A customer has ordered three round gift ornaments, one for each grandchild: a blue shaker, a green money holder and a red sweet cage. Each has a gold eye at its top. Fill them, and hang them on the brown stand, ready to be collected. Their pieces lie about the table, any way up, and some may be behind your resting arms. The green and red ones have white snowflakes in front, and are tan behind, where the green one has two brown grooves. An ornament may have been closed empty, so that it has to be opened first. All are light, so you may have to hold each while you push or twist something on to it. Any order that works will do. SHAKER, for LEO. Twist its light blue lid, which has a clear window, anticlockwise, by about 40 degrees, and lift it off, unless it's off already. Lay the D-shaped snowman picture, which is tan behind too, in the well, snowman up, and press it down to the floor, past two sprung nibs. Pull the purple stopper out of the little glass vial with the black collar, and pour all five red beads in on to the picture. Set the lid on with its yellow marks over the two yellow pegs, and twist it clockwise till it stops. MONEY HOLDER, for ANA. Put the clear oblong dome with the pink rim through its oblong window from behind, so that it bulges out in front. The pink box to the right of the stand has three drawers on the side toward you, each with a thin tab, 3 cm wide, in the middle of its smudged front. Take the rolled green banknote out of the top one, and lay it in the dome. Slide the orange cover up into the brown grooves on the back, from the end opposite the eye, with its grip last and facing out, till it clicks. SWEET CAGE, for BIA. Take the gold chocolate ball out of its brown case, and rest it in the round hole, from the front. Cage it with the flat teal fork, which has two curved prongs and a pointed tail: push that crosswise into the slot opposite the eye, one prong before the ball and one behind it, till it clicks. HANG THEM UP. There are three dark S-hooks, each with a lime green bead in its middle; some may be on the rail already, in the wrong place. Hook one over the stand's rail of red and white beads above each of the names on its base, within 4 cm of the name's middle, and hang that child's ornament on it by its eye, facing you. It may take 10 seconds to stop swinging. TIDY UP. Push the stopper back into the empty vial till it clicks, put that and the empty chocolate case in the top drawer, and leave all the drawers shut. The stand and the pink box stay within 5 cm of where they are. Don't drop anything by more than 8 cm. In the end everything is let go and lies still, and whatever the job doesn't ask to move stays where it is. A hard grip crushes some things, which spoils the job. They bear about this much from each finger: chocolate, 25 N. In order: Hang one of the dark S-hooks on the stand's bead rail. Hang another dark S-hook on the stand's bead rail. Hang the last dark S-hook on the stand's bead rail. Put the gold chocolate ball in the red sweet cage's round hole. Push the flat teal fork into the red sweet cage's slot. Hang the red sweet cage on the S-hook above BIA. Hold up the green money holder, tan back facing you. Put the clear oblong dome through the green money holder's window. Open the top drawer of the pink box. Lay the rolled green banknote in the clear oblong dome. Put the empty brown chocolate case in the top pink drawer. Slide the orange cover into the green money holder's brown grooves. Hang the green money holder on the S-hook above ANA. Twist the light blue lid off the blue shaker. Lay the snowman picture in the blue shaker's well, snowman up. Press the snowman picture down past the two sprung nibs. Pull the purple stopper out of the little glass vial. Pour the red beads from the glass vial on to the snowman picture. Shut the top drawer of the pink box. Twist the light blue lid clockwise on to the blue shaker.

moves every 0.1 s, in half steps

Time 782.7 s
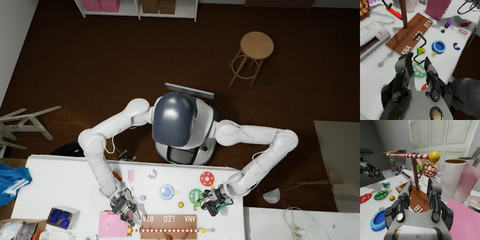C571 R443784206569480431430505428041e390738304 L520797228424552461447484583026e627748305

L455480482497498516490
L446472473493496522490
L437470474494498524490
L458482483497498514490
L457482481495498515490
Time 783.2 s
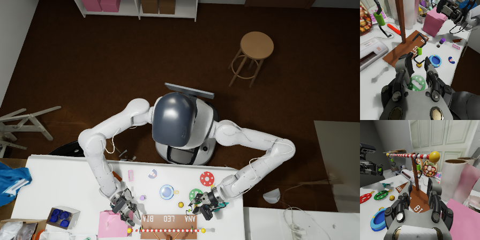C571 R443784206569480431430505428041e390738304 L508791222418536456447480583026e625755295

L446474475493496522490
L440474475495496523490
L458484483497498514490
L457482481495498515490
L448474474495496521490
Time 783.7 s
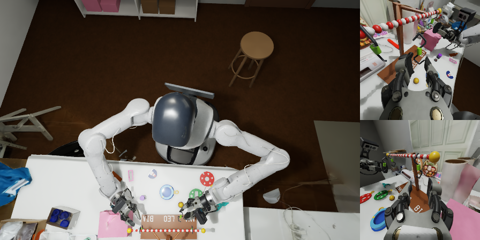C571 R443784206569480431430505428041e390738304 L495784215415519452448475582026e620764285

L441474477495498523490
L455484482497498516490e471544468
L465488485498498511490e473542473
L467484484496498512490
L469484486496498512490
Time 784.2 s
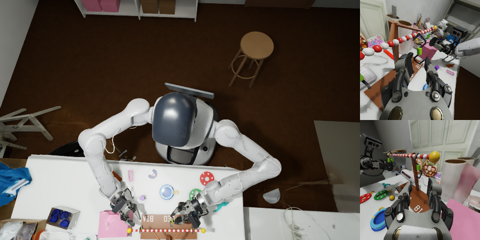C571 R443784206569480431430505428041e390738304 L485779211414506450450471582026e613773277

L476488487497498510490
L481492490498498507490
L485496493500498506490
L485496495
L487496494499500504490
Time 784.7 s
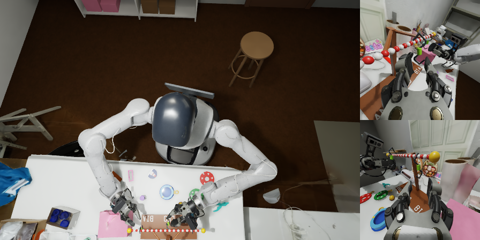C571 R443784206569480431430505428041e390738304 L480776209414500448451469582026e609777273

L489496493
L490496495498500505490
L490494495
L493500498
hold
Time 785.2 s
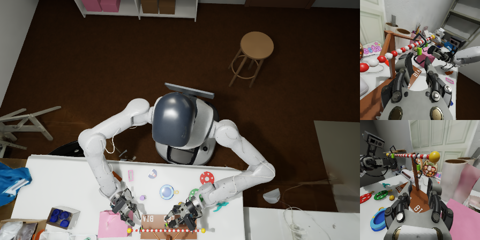C571 R443784206569480431430505428041e390738304 L478775208414497449452469582026e607779272

hold
hold
L500506494500496500490
L500512489499494498490
L500516487
L501516485
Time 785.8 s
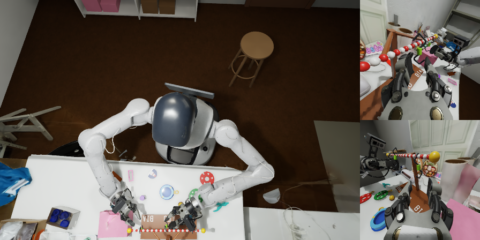C571 R443784206569480431430505428041e390738304 L478777205416498446450470581026e606780271

L500516483494500500490
L500514483487500500490
L501516485485500499490
L499514485483500500490
L498514490485500501490
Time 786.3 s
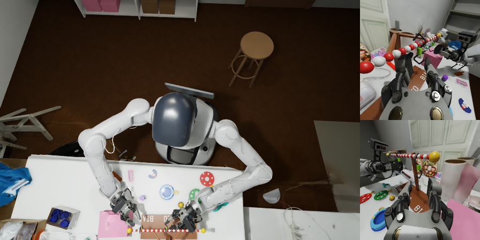C571 R443784206569480431430505428041e390738304 L478780201415490447450481584026e604781271

L500514494487500500490
L501512496489500500490
L501510496493500498490
L500506500496500499516
L500502500500500500516
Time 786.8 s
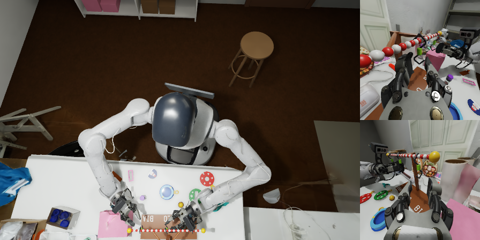C571 R443784206569480431430505428041e390738304 L478781200415487448450488586033e603783271

L500502500500500500513
hold
hold
hold
hold
L513502508
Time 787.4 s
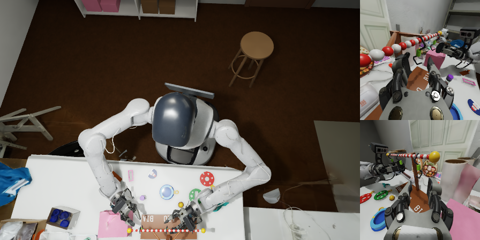C571 R443784206569480431430505428041e390738304 L479782201415486448450488586041e604783271

L524504515
L525506516
L514502510
L512500509
L513500508
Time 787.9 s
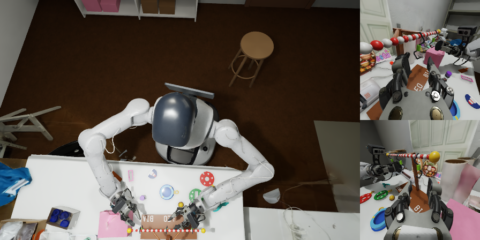C571 R443784206569480431430505428041e390738304 L483783204415487448450488586041e607781274

L513502508
L513500508
L512500509
L511500507
L511500507
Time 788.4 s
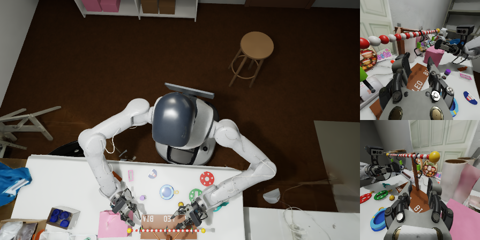C571 R443784206569480431430505428041e390738304 L486783205415487448450488585041e610779276

L506500504
hold
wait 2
L505516509509498488500
L510534516518496474500
L510538522519496470500
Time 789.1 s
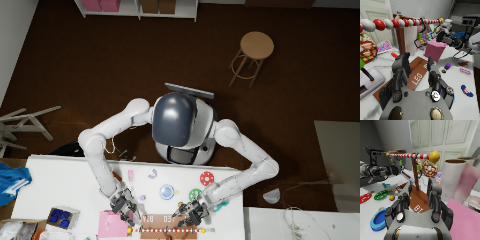C571 R443784206569480431430505428041e390738304 L488789207416502446446486583041e612776278

L510536522517498470500
L510538522519498470500
L511538519519496470500
L509536520517496470500
L509538520517496470500
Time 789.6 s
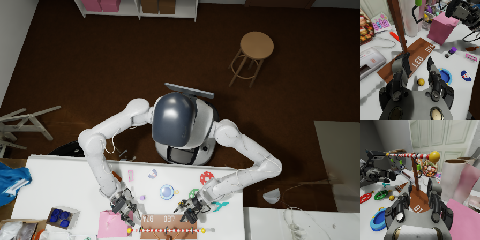C571 R443784206569480431430505428041e390738304 L491801213424535446439489578041e614772277

L507536521518498472500
L506536521520498472500
L507538521519496470500
L506536521517498470500
L507536521517498470500
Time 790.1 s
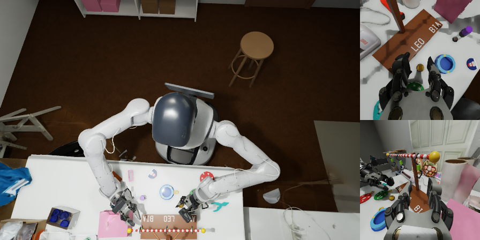C571 R443784206569480431430505428041e390738304 L495813218440564453434492574041e609771272

L509536518519496470500
L508534516516496473500
L504528511513498478500e470508475
L503524509511498483500e474508480
L501510504505498492500
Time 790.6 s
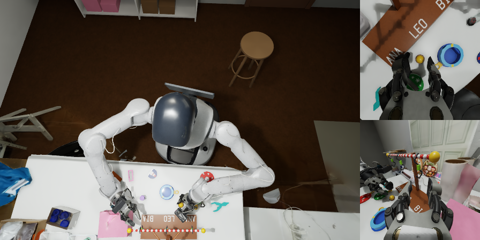C571 R443784206569480431430505428041e390738304 L497821222456581461430497572041e602772265

L502510506505500492500
L504512505507500489500
L503512503505498490500
L503510501504498492500
L502510506505500492500
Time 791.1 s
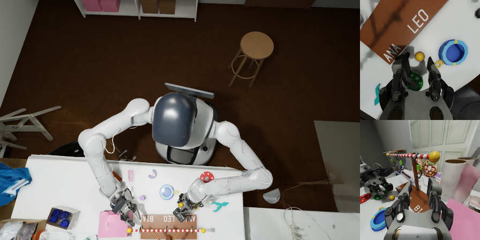C571 R443784206569480431430505428041e390738304 L498824224463586465430499571041e599771263

L504510505505498492500
L503510501504498492500
L502506499
hold
hold
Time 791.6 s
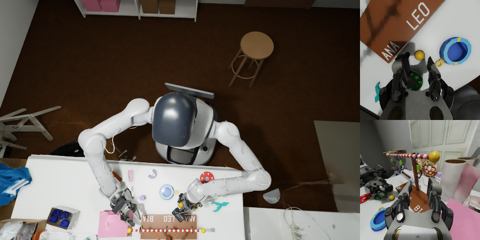C571 R443784206569480431430505428041e390738304 L499825225466588467429500571041e597771261

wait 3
L497520499
L495540498
L496544501
L498534501
L498518501
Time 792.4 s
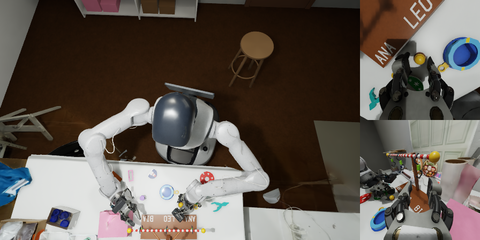C571 R443784206569480431430505428041e390738304 L498833224467588466429500570041e596774261

L498510501
L498504501500502500495
L500504500500502500495
L500502500500500500494
L500502500500500500494
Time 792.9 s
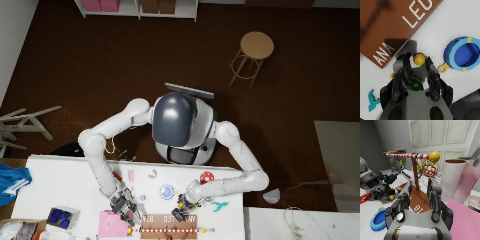C571 R443784206569480431430505428041e390738304 L498833224467588467429500571034e596774261

L500500500500500500494
L500500500500500500494
L500500500500500500494
L500500500500500500494
L500500500500500500494
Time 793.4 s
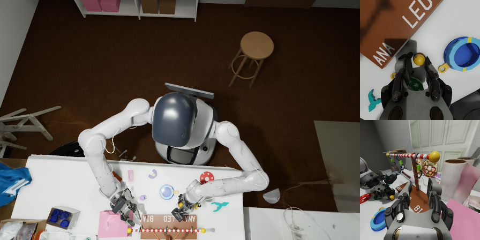C571 R443784206569480431430505428041e390738304 L498833224467588467430500571027e596774261

L500500500500500500495
L500500500500500500495
L500460500500500500507
L500420500
L496434495
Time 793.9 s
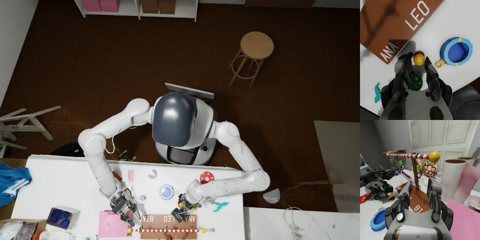C571 R443784206569480431430505428041e390738304 L498825224467588467430500571027e596771260

L498476494
hold
hold
L523502523509502490500
L547502543516506479500
L537496531512506485500
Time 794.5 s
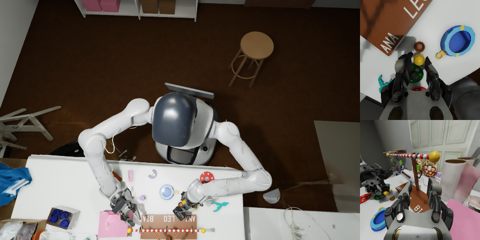C571 R443784206569480431430505428041e390738304 L503824229474593474431501573027e597768260

L537496531512504485500
L548500544516506479500e508460499
L535498532512506485500e506456498
L540496528511506483500
L549498542515506477500
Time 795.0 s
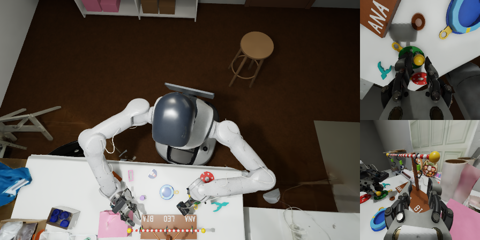C571 R443784206569480431430505428041e390738304 L514824239489599488435502576027e599761261

L536500534511504483500
L536500534512506485500e503466501
L550500544518506479500e503448501
L540496528511504483500
L538498529511506483500
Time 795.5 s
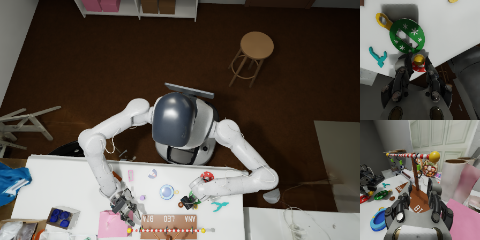C571 R443784206569480431430505428041e390738304 L525825249504600501439502579027e599753261

L550500544516506479500
L539498533511504483500
L535498528509506484500e490452502
L537498531511506483500e487452500
L535498528509504484500
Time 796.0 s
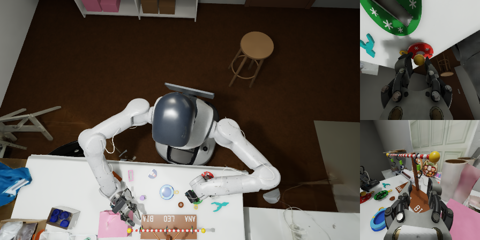C571 R443784206569480431430505428041e390738304 L535825258520597512443501582027e597742261

L524498519507504489500
L516508515506504494500
L513514512504502494500
L512516510504502494500e484470497
L510512509e480462499
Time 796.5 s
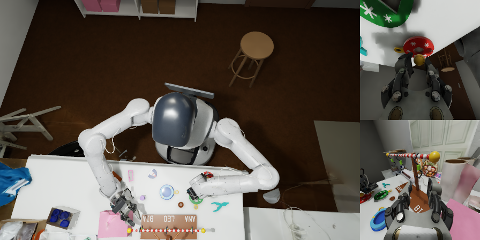C571 R443784206569480431430505428041e390738304 L539827262525595517445500583027e595738261

L511506502501500496500
L508508504503502497500
L506510506
L506510506501500497500e480470499
L504508505e474460499
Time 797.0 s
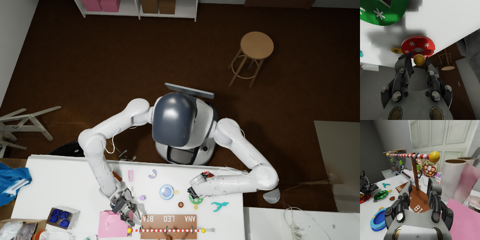C571 R443784206569480431430505428041e390738304 L541830264527594518445500584027e592734261

L506500498
hold
hold
hold
L498508501
L498518501502502499500
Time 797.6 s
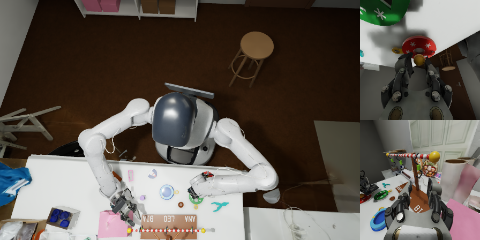C571 R443784206569480431430505428041e390738304 L541830263528594518446500584027e590731261

L498520501e474488492
L500518500e472482493
L503510497
L501508497
L499504498499500498514
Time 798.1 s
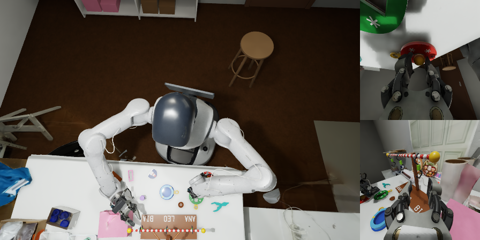C571 R443784206569480431430505428041e390738304 L541834263529594518446500584029e587729260

L500502500499500498512e491492499
L500500500500498500507
hold
hold
hold
L496470495
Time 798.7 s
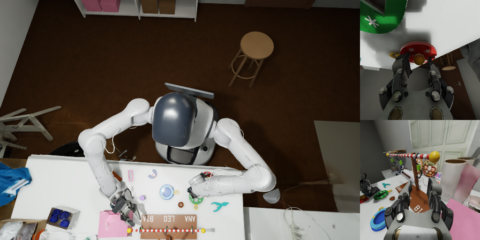C571 R443784206569480431430505428041e390738304 L541833264529594519446500584039e586728260

L492440495
L491458493
L496488495e496484506
Le494490502
hold
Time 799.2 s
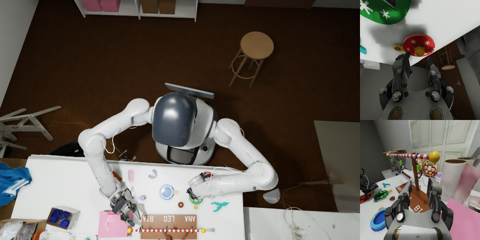C571 R443784206569480431430505428041e390738304 L540827263529594519445500584039e587724262

hold
hold
L528500490501512504495
L556500480501524508495
L555500482501518508500
L553502483503522509500e549494542
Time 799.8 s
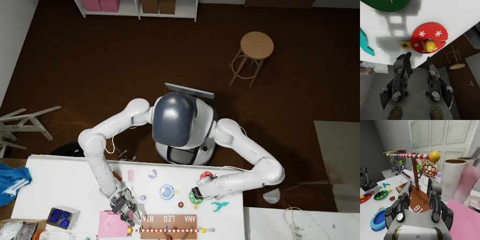C571 R443784206569480431430505428041e390738304 L549827259526595515460496591034e596725268

L562502478504530511500e556496550
L543500484500516506500
L530500489501516508500
L533500486502528512500e536502536
L531502485503530514500e533502537
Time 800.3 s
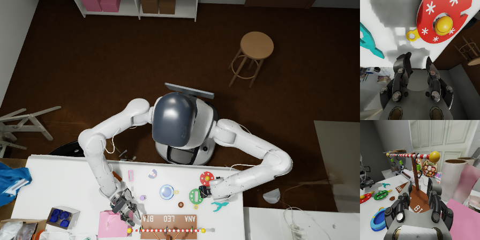C571 R443784206569480431430505428041e390738304 L559828254520597512484491598034e607726277

L524500485502532512500
L517502488502530512500
L510502488503530514500
L507502489504532516500
L507502489503530514500e521516522
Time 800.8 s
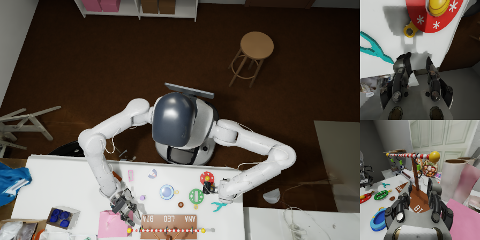C571 R443784206569480431430505428041e390738304 L563828251512599510517488598034e615731284

L507502489503530514500e518516521
L509500488503532514500
L506502487503530514500
L504502488503530514500
L500502489503532514500
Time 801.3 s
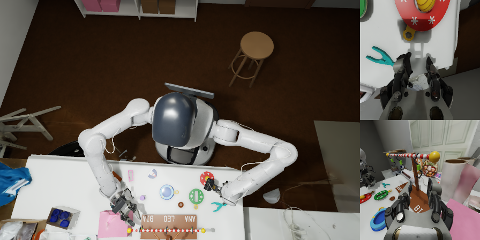C571 R443784206569480431430505428041e390738304 L562829249501599510545490589034e617732287

L514498493503538509500e428376496
L508498497504542511500e445416494
L496498499505544513500e463454492
L474500505506540511500e477484485
L463502505503528509500
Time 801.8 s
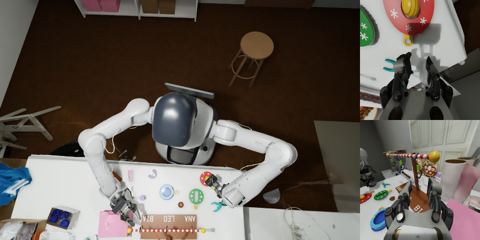C571 R443784206569480431430505428041e390738304 L559829248495599513570494571034e607717285

L466502506503520508500
L474502503502514506500e466476482
L475500502502512506500e455462482
L487500505501510502500
L489502504501508502500
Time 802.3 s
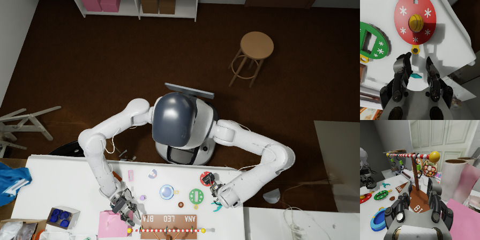C571 R443784206569480431430505428041e390738304 L551829249491598515580498560034e601714281

L487502505501508502500e462474488
L486502503501508502500e451464488
L495502504502506499500
L492502503503506501500
L490500502e466480493
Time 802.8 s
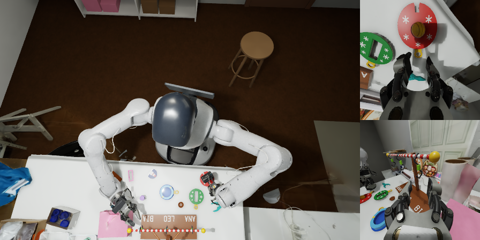C571 R443784206569480431430505428041e390738304 L547829250489598517584500555034e595710279

L494500500e467478497
L504500501
hold
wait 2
L498520501
L499540503
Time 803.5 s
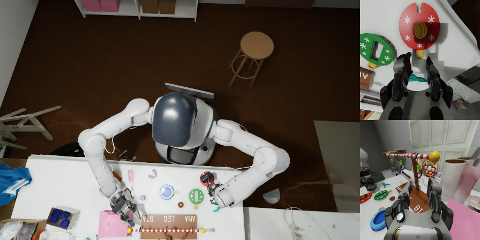C571 R443784206569480431430505428041e390738304 L547832250490598517584500554034e590708277

L500540506
L499530504e482506481
L498518501e483500487
L503510501
L502504499499500498465
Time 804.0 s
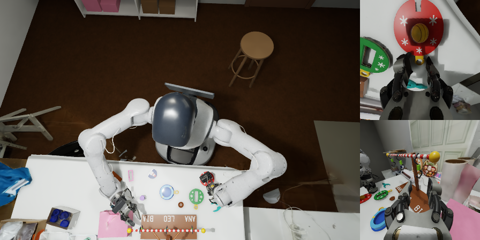C571 R443784206569480431430505428041e390738304 L547837251490598517584499554029e588710273

L502502499500500500465
L501502502500500500477
L500502500500500500477
L500502500500500500477
L500462500
L500422500
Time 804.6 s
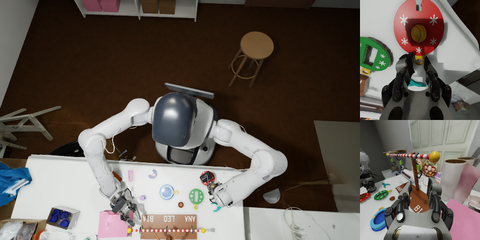C571 R443784206569480431430505428041e390738304 L547832251490598518584498555023e588709275

L498442494
L501480496
L501498502
Le492494501
hold
